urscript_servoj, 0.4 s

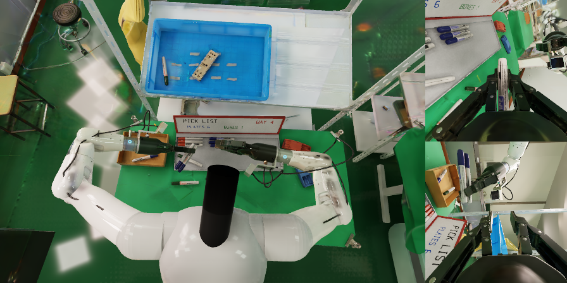R joints 53 -42 -28 67 -32 -81 -103, 345 -19 325, 18 98 0, 0 0 100, 33. L joints -96 31 78 -53 31 86 -54, 346 97 228, 4 -91 -42, -31 -41 86, 17. Camera 32 10 1247, 33 -1 -94, 1 -100 1
servoj([0.9330, -0.7340, -0.4807, 1.1739, -0.5540, -1.4085, -1.8056]) # right
rq_move(167) # right
servoj([-1.6714, 0.5402, 1.3580, -0.9278, 0.5375, 1.5014, -0.9467]) # left
rq_move(211) # left

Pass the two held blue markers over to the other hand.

rq_move(166) # right
servoj([-1.5230, 0.6932, 1.2921, -0.8054, 0.2529, 1.4994, -1.0818]) # left
rq_move(255) # left
